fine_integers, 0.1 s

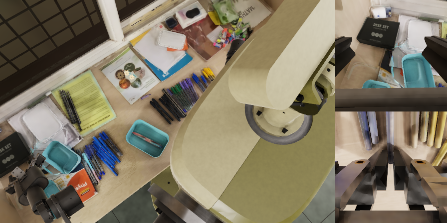R 214 -327 16, 2 0 -100, -41 -91 -1, 7. L 586 402 253, 72 0 -69, -2 -100 -2, 78. Base. Camera 104 186 1287, 19 -24 -95, -79 -61 0
21384,-32669,1628,-30640,6510,-310,651,58601,40176,25282,-28785,339,-12313,7760,0,0,0

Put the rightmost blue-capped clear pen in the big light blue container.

21409,-32473,2231,-30618,6517,-308,0,58610,40191,25297,-28795,356,-12295,7760,-1,0,0
